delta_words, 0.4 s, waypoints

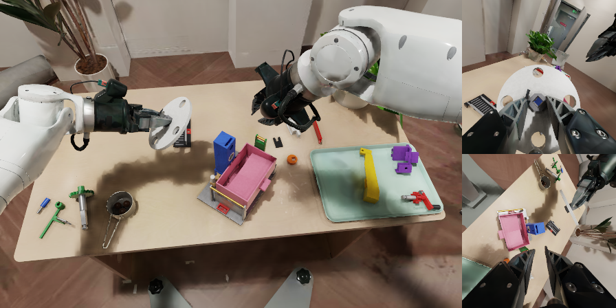R 65 493 415, -42 88 24, -61 -47 64, 17. L -164 573 460, 86 43 28, 47 -43 -77, 28. Camera 816, 0 85 53, 100 0 0

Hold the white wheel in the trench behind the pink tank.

R left 39 up 30 near 2 tipaway 7 ccw 11 tipleft 1 open 1 L right 38 up 53 near 9 tipaway 3 cw 8 tipright 10 close 28
